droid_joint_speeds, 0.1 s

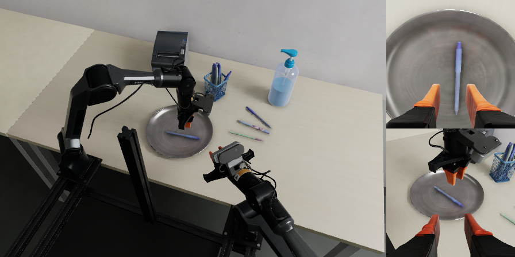R joints 39 15 -7 4 22 -5, 121 -159 187, 61 70 -37, 77 -63 7, 29. L joints -48 116 -89 -2 65 36, 274 -4 93, 4 -4 -100, -99 -13 -3, 30. Camera -398 -278 1019, 56 21 -80, 36 -93 0

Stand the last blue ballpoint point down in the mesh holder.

[-0.08, 0.00, -0.01, 0.18, 0.02, -0.20, 0.70, 0.00, -0.01, 0.02, 0.00, 0.00, 0.00, 0.70]
